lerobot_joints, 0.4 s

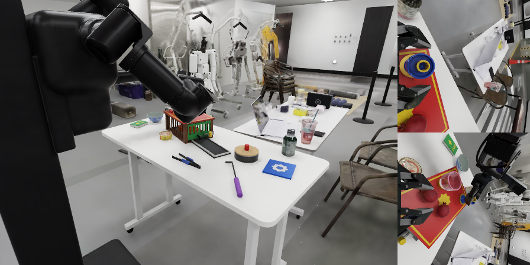R joints -41 -22 57 -99 -58 43 -23, 522 85 209, 63 55 -55, 66 -75 0, 38. L joints -49 30 -39 -60 32 40 -21, 696 233 180, 66 -39 -64, -50 -86 0, 73. Camera -326 -869 542, 66 66 -36, 70 -71 0
{"right_j1.pos": -41.1, "right_j2.pos": -21.6, "right_j3.pos": 57.4, "right_j4.pos": -99.4, "right_j5.pos": -58.3, "right_j6.pos": 43.3, "right_j7.pos": -23.0, "right_grip.pos": 36, "left_j1.pos": -49.5, "left_j2.pos": 29.8, "left_j3.pos": -39.3, "left_j4.pos": -60.5, "left_j5.pos": 32.4, "left_j6.pos": 40.3, "left_j7.pos": -21.4, "left_grip.pos": 69}

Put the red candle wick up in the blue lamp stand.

{"right_j1.pos": -41.1, "right_j2.pos": -21.6, "right_j3.pos": 57.4, "right_j4.pos": -99.4, "right_j5.pos": -58.3, "right_j6.pos": 43.3, "right_j7.pos": -23.0, "right_grip.pos": 36, "left_j1.pos": -45.9, "left_j2.pos": 35.3, "left_j3.pos": -36.2, "left_j4.pos": -72.6, "left_j5.pos": 36.8, "left_j6.pos": 47.6, "left_j7.pos": -17.9, "left_grip.pos": 69}
